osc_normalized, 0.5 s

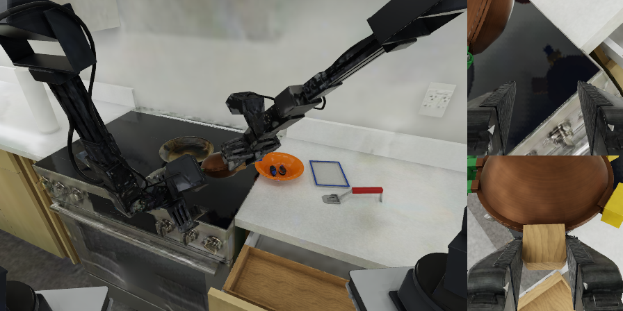R 389 -38 189, 47 33 -82, 46 -88 -10, 34. L 331 59 135, 62 -55 -56, -79 -40 -47, 53. Camera -186 16 596, 84 -6 -54, -8 -100 0

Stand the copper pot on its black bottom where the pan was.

[0.210, 0.110, -0.280, 0.043, -0.283, 0.204, 1.00, -0.013, -0.022, -0.217, 0.045, 0.247, 0.249, -0.66]
